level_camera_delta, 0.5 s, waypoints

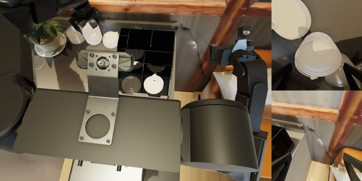R 298 557 421, -12 43 89, 99 0 14, 99. L -284 677 659, 0 100 1, -79 1 -62, 99. Base. Camera 773, -6 92 40, 100 7 0

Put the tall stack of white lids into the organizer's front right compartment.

R500500500 L500524497499500500500 B500500500
